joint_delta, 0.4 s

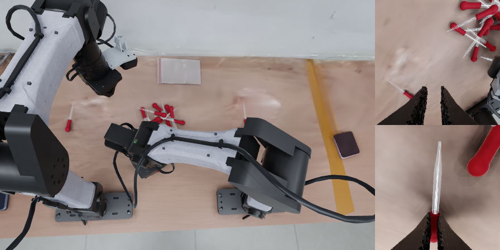R joints 68 104 61 -47 0 36, 114 62 13, -1 0 -100, 52 -85 0, 9. L joints -6 96 84 -81 4 39, 284 177 149, -7 -7 -100, -71 -70 9, 18. Camera -5 29 717, 32 -9 -94, -4 -100 9

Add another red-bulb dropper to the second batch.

R439408511392501479493 L475534524496532632499
